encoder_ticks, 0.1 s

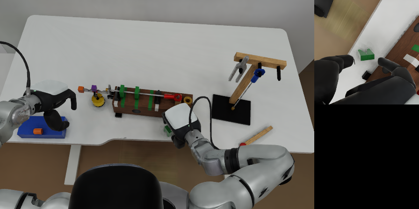R joints -43 -66 99 -34 -5 48 -28, 290 -116 62, 20 14 -97, 85 48 24, 43, tips -10 81 195, -13 142 197, -17 98 120, -37 101 116, -58 102 120. L joints -102 94 -122 -6 -15 -6 -22, 313 205 144, -7 -19 -98, 95 -30 -1, 44, tips -6 74 201, -4 133 205, 5 92 125, 26 97 121, 46 100 126. Camera -22 -13 868, 45 -7 -89, -5 -100 5
1554,1303,3175,1662,1993,2596,1733,43,-10,81,195,-13,142,197,-17,98,120,-37,101,116,-58,102,120,893,3114,661,1984,1874,1981,1798,44,-6,74,201,-4,133,205,5,92,125,26,97,121,46,100,126

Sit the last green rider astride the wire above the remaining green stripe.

1568,1334,3174,1702,1995,2590,1723,50,-10,81,195,-13,142,197,-17,98,120,-37,101,116,-58,102,120,893,3114,661,1984,1874,1981,1798,50,-6,75,201,-5,132,205,5,92,125,26,97,121,46,101,126
